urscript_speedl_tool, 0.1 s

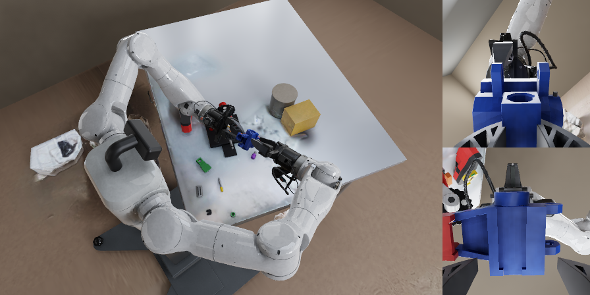R 137 865 539, -73 16 66, -57 -67 -47, 65. L 73 900 576, 73 -16 -67, -37 72 -58, 25. Camera 1199, 0 86 51, 100 0 0

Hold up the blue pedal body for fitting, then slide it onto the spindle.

speedl(in_tool([0.000, 0.005, -0.018, 0.00, 0.00, 0.00]), a=5) # right
rq_move(68) # right
speedl(in_tool([0.000, 0.000, 0.000, 0.00, 0.00, 0.00]), a=5) # left
rq_move(255) # left
